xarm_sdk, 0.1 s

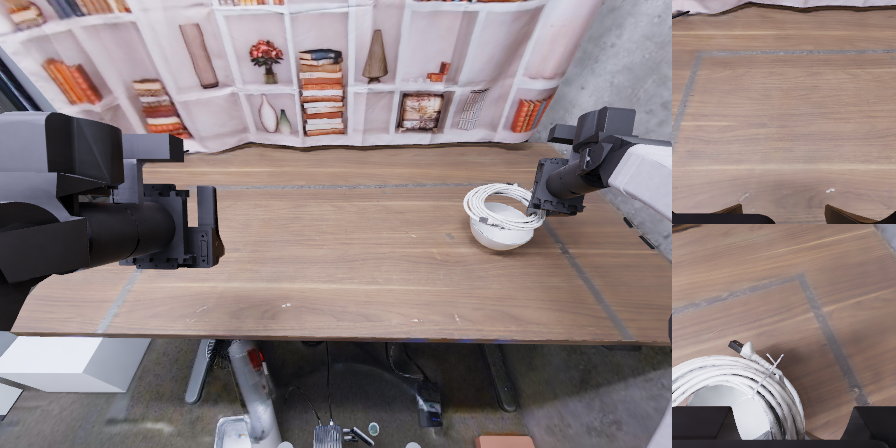R 520 -402 122, 62 -23 -75, -34 -94 1, 25. L 334 242 224, 74 -2 -67, -2 -100 0, 73. Camera 85 27 544, 69 1 -72, 1 -100 -1
right.set_servo_cartesian([520.0, -402.5, 122.1, 179.1, -41.4, -19.3])
right.set_gripper_position(283)
left.set_servo_cartesian([334.4, 242.1, 224.2, 179.6, -47.9, -1.0])
left.set_gripper_position(837)

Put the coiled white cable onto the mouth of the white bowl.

right.set_servo_cartesian([526.2, -420.3, 108.6, 179.6, -40.8, -17.1])
right.set_gripper_position(0)
left.set_servo_cartesian([334.4, 242.1, 224.1, 179.6, -47.8, -1.0])
